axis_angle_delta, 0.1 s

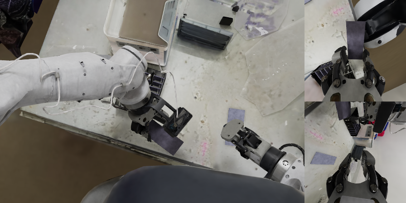R 316 -138 156, 47 78 -42, 30 31 90, 31. L 303 41 75, -37 -35 -86, -86 48 17, 45. Camera 182 29 1099, 19 3 -98, 14 -99 0

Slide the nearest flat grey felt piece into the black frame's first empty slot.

right position: -0.1 1.2 -0.2; rotation: 0.97 -0.19 0.14 0.3; gripper: 3.0
left position: 0.3 0.0 0.6; rotation: 0.13 0.19 0.97 9.6; gripper: 3.9
